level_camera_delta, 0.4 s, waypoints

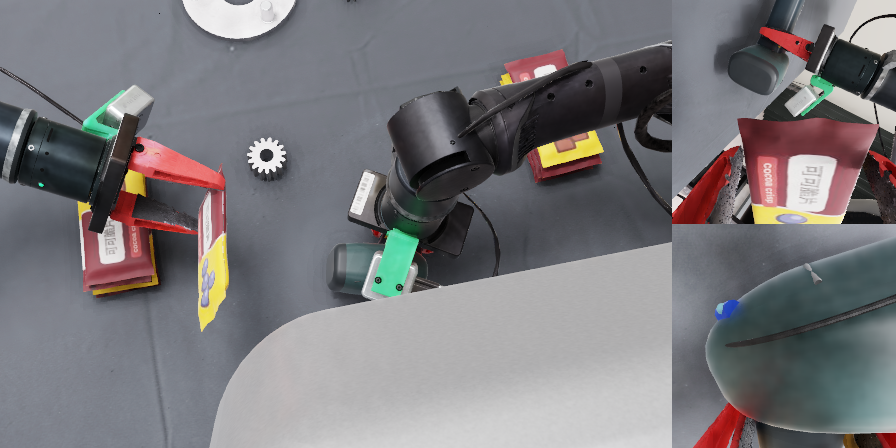R 71 743 208, -5 100 -3, -95 -4 32, 44. L -119 620 199, 91 37 -19, 41 -87 28, 65. Camera 785, 0 96 28, 100 0 0

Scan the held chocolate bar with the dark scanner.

R497519488498499495456 L500500500500500500459
